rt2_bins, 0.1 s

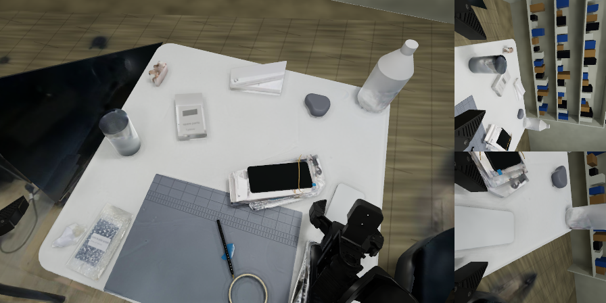R 461 -210 35, 74 -15 -65, -20 -98 0, 108. L 261 453 242, 90 -35 -27, -36 -93 1, 108. Camera 172 10 759, 44 14 -89, 30 -95 0

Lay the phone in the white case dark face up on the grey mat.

0 128 128 128 128 128 128 3 128 128 128 128 128 128 0
